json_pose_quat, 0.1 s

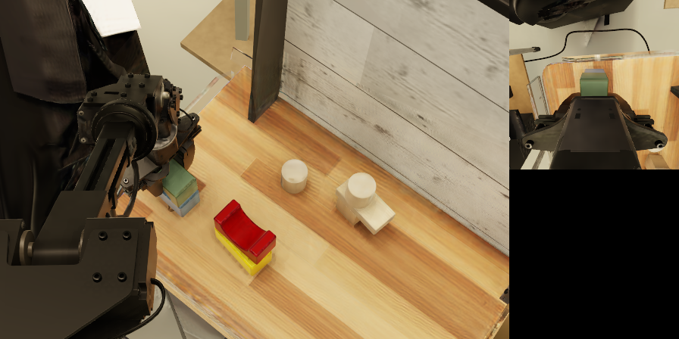R 246 182 57, 1 1 -100, 100 -7 1, 29. Camera 58 -83 770, 32 25 -91, 62 -78 0
{"arm": {"position": [0.246, 0.182, 0.057], "rotation": [0.001, 0.731, 0.682, 0.007], "gripper": 0.029}}

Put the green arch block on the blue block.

{"arm": {"position": [0.246, 0.181, 0.056], "rotation": [0.002, 0.731, 0.682, 0.005], "gripper": 0.023}}
